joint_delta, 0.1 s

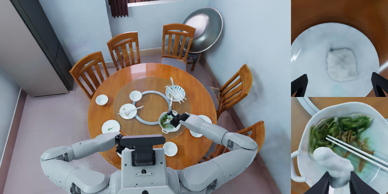R joints -60 -67 93 103 -67 -39 3, 534 -265 124, 30 31 -90, 70 -72 -1, 27. L joints 46 56 -88 -114 -16 24 61, 344 139 63, -11 -17 -98, -83 56 0, 89. Camera -82 3 1459, 56 -3 -83, -6 -100 0

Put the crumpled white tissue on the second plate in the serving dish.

R504500501493500507500497 L499495499507502489501501
